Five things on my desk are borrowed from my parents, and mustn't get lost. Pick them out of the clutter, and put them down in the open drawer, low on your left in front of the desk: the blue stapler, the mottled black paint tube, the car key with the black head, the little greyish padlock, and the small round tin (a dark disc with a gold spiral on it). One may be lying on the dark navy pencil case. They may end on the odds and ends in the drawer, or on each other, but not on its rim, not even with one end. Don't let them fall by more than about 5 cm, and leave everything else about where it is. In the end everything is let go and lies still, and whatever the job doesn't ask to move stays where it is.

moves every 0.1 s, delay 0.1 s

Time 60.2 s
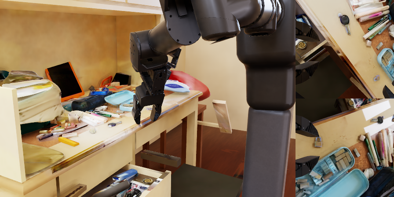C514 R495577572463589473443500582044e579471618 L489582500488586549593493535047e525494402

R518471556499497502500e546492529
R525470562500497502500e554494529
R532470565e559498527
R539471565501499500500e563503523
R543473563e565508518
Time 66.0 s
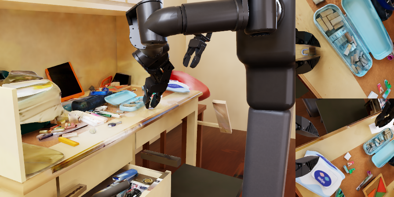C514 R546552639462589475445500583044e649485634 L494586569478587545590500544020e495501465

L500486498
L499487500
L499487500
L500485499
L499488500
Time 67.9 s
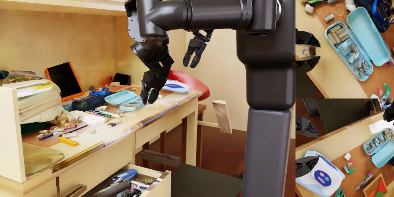C514 R546552639462589475445500583044e649485634 L491580555475587543589503545020e496496451

L511504428e521493433
L521501436500499499490e527495437
L526499448501499498490e529498446
L525497463502500498490e526500458
L518497479e518500475
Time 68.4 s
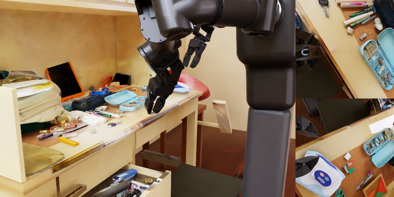C514 R546552639462589475445500583044e649485634 L497580523474587543588503547020e506493422

L509499492e507500490
L503500499
hold
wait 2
L497506497501498499490e502502497
L485521488502494498490e506505493
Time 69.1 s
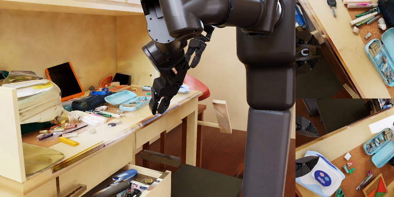C514 R546552639462589475445500583044e649485634 L500580520474586544588502547020e510494416

L471542472501490498490e510508488
L466560454500488498490e514511485
L471569439500488498490e517511483
L481570427498491498490e519510482
L494564425497495499490e519509483
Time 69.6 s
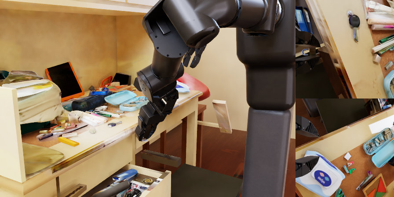C514 R546552639462589475445500583044e649485634 L485603502469585543580499560020e516498410

L503550436497498499490e516506487
L508532456497499498490e510503492
L503513481e504501497
L500503496
hold
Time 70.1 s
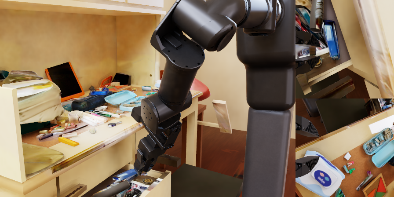C514 R546552639462589475445500583044e649485634 L486620481469587539578500563020e521500405

hold
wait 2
L499505500
L499510500
L501513499
L503514497
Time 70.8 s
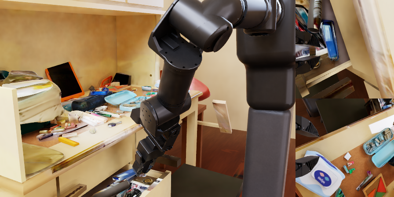C514 R546552639462589475445500583044e649485634 L485622481469586540578500563020e519501407

L503509497
L502508497
L501509499
L502508499
L502507498
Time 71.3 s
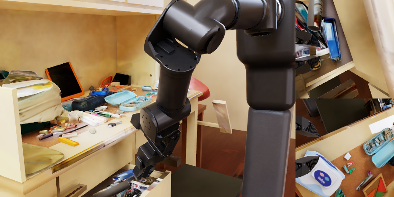C514 R546552639462589475445500583044e649485634 L485627481469586540578500562020e517502410

L501504498499500500514
L502502498499500500514
L502501499500500500512
L502501499500500500505
L502501499
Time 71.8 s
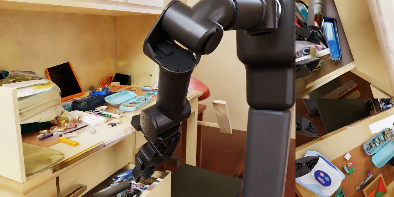C514 R546552639462589475444500583044e649485634 L485628481468586539578500563032e516503411

L502501499
L502501499
hold
L501494500
L500488500
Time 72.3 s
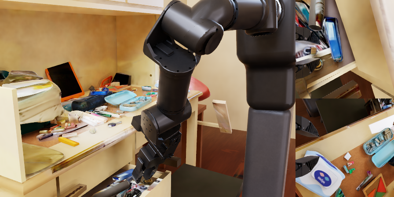C514 R546552639462589475444500583044e649485634 L486628480469587539578500562032e516503410

L498487501
L498486502
L498485502
L497486502
L497492502
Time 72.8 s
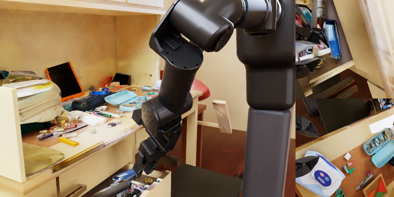C514 R546552639462589475444500583044e649485634 L486622480469587538578500563032e520501406

L498496502
L498498501
L498499501
L498499501
L498499501
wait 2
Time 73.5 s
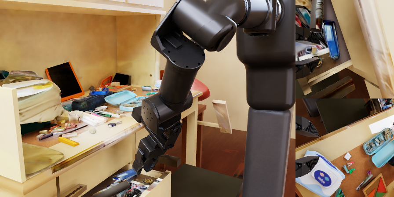C514 R546552639462589475444500583044e649485634 L486621481469587539578500563032e521500405

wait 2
L499496504501502499500e501499499
L499485516503507499500e502497498
L497469529505513499500e505495495
L497455536506518498500e507493494
L495446533505519499500e508493493
L494442525503518500500e509493492
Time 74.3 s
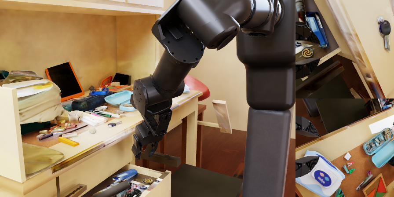C514 R546552639462589475444500583044e649485634 L487608491482585549589493544032e523498403

L495443515501517501500e510494492
L495449506499513502500e509496493
L496460500498509502500e508497495
L497475499499505501500e505499497
L498489500e502500499
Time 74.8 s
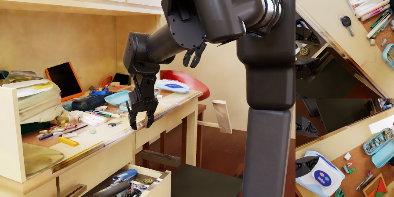C514 R546552639462589475444500583044e649485634 L485585496494586551597494521032e527496400

L500498500
L502501499
L502501499
L502501499
L502501499
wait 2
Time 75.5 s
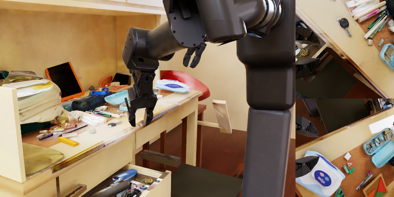C514 R546552639462589475444500583044e649485634 L485583496494586552598494521032e527495400

L493500500499502501500e494498504
L474498502496507502500e479492515
L452494511493512504500e461488530
L441490523492515505500e452489543
L446488534493515504500e454494549
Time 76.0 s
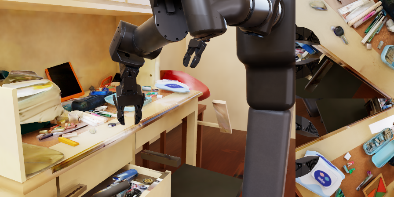C514 R546552639462589475444500583044e649485634 L473582498498589546600498508032e518493407

L460489538496513502500e464500546
L478493529498508500500e478502532
L491497513e491502514
L497500503
hold
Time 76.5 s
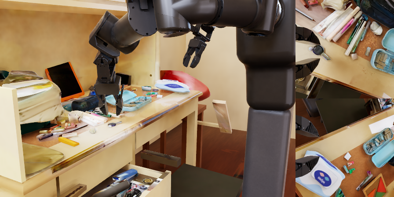C514 R546552639462589475444500583044e649485634 L459578510503591540600500492032e505492424

hold
L500499502
L500499502
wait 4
L500500500500500500512
L500500500500500500512
L500500500500500500509
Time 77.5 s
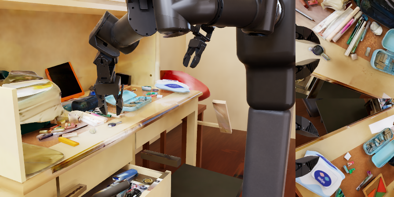C514 R546552639462589475444500583044e649485634 L459578511503591540600500492038e505492424

hold
hold
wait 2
L500505501
L500509503
L501512503
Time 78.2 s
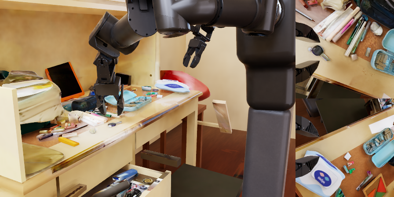C514 R546552639462589475444500583044e649485634 L459579511503591540600500493043e505492424

L501513503
L501514502
L501513502
L501512502
L501510502
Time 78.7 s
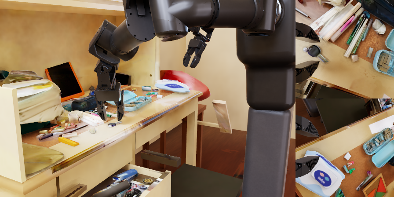C514 R546552639462589475444500583044e649485634 L459585513503591540600500493043e503494426

L501508501
L501507500
L501505500
L501504500
L501503500500500500460
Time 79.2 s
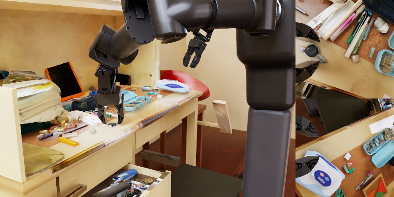C514 R546552639462589475444500583044e649485634 L459588514503591540600500492043e503495428

L501502500500500500460
L501501500500500499466
L501501499500500499470
L501501499500500500470
L501501499500500500470
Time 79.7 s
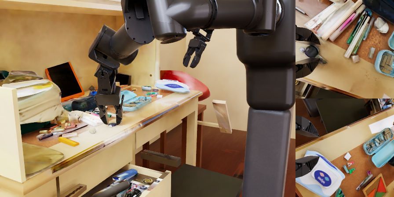C514 R546552639462589475444500583044e649485634 L459588514503591541600500493031e503495428

L501495498
L501489497
L499490499
L498489500
L499486499
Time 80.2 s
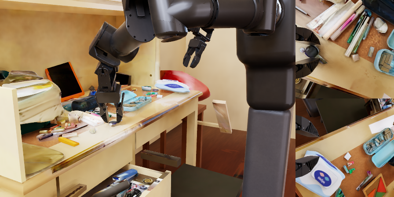C514 R546552639462589475444500583044e649485634 L460586513503592540600499493031e503494427

L498488499
L498487500
L498485499
L497487500
L497493501
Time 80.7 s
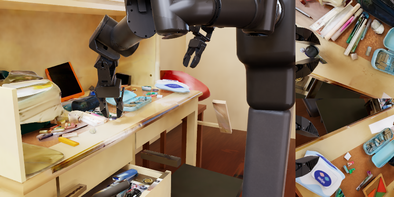C514 R546552639462589475444500583044e649485634 L460580512504591540600499493031e504493425

L499498500
L499498500
L498498500
L498498500
L498498501
L499498500
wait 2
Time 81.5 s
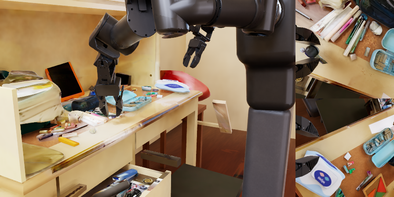C514 R546552639462589475444500583044e649485634 L459579512503591541600500493031e505493424

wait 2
L504501495e503501494
L516504481500497499490e513503479
L532507464500493499490e527504462
L544506456500492499490e538504453
L549503457500493499490e543502455
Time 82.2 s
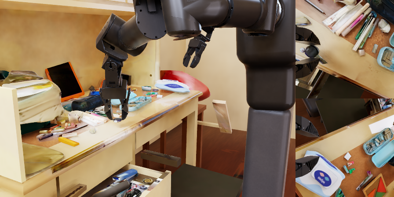C514 R546552639462589475444500583044e649485634 L467581502500591541600500499031e511493415

L545500466500495500490e540500464
L532500479499497500490e527499478
L515500492e511499492
L504500499
hold
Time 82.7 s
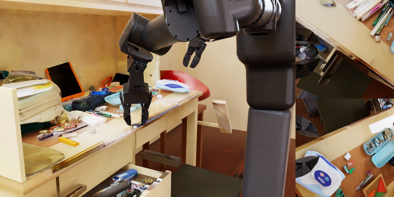C514 R546552639462589475444500583044e649485634 L482581489497592540600500506031e525494402

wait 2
L500509500e499501501
L500532501501498499490e494505505
L504560498501497499490e489511509
L512581490500496498490e488516511
L519586482499495498490e489518512
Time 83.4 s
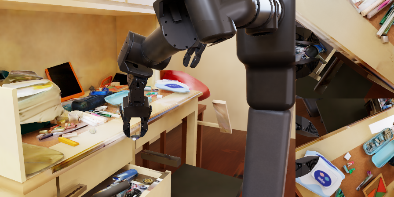C514 R546552639462589475444500583044e649485634 L481596490495591542600501509031e523496404

L523576477498495498490e491518510
L519550481498497498490e495512506
L510522490e498506503
L502505498
hold
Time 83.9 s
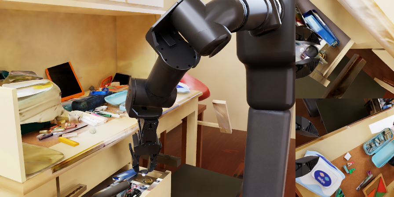C514 R546552639462589475444500583044e649485634 L488621483494591540599500515031e520502407

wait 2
L499506501
L499511500
L501514499
L502514498
L502508499
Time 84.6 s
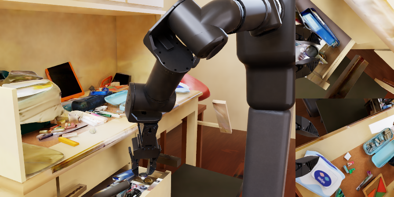C514 R546552639462589475444500583044e649485634 L487624484494591541599500515031e518504409

L501507498
L501508499
L502509499
L502507498
L501504499499500500514
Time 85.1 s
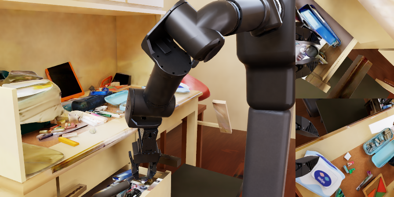C514 R546552639462589475444500583044e649485634 L487628484494591541599500515031e517505410

L501502499499500500514
L502501500500500499512
L502500500500500499506
hold
hold
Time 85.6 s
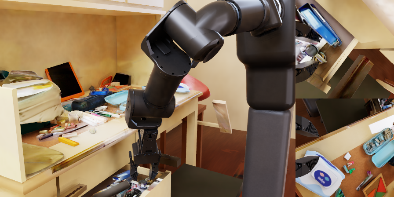C514 R546552639462589475444500583044e649485634 L488628483494591540599500515044e517506411

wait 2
L500494500
L500488500
L498487500
L498486501
L498485501
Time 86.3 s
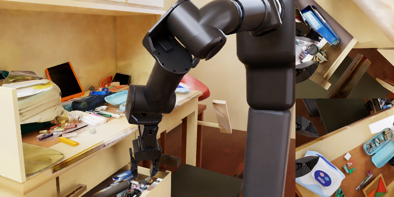C514 R546552639462589475444500583044e649485634 L488625483495592540599499515044e518504409

L498487501
L497492501
L498497500
L498499500
L498499500
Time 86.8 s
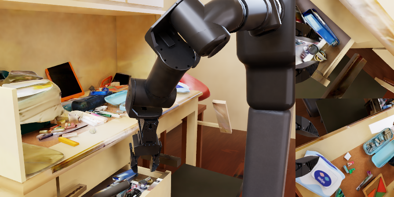C514 R546552639462589475444500583044e649485634 L488621483495592540599499515044e520502407

L498499500
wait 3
L499490499e505496495
L498467496501500500500e516487485
L498441493e529479475
L498427490e537477472
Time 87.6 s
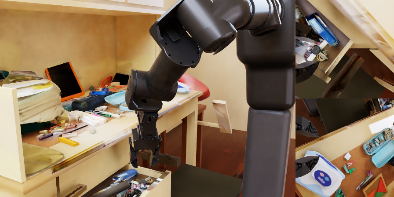C514 R546552639462589475444500583044e649485634 L488613481495592540599499515044e523500404

L501431490e538481476
L502453493e528489484
L501479498e511496494
L500495501
hold
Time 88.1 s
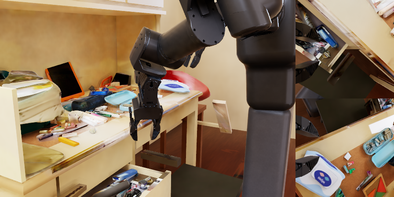C514 R546552639462589475444500583044e649485634 L488590477494591541599500515044e537492395

hold
hold
hold
hold
hold
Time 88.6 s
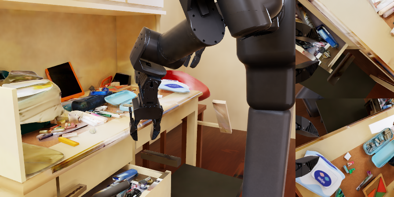C514 R546552639462589475444500583044e649485634 L489590477494591541599500515044e536492395

hold
hold
hold
hold
hold
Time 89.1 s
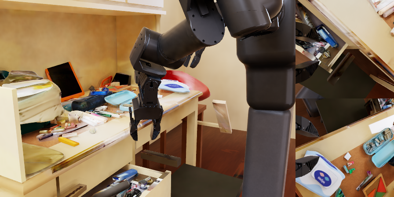C514 R546552639462589475444500583044e649485634 L489590477494591541599500515044e536492395

hold
hold
hold
hold
hold
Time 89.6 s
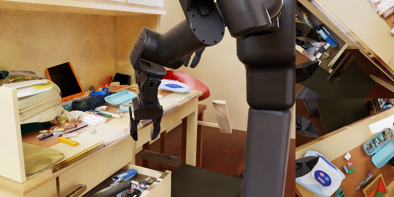C514 R546552639462589475444500583044e649485634 L489590477494591541599500515044e536492395

done
